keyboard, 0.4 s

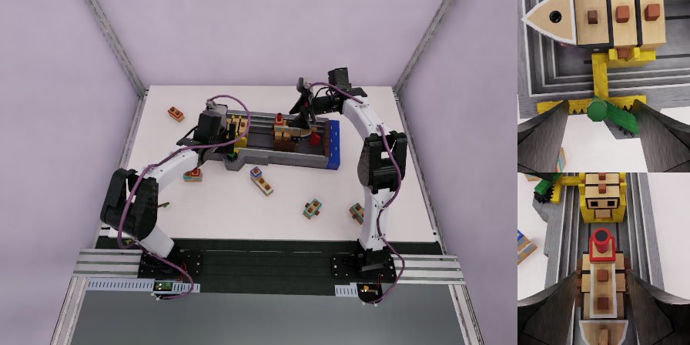R 103 772 642, -93 35 11, 11 0 99, 53. L -147 823 577, 14 64 76, 98 -1 -18, 69. Camera 935, -1 88 48, 100 2 0

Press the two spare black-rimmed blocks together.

L> a5 r35 s27
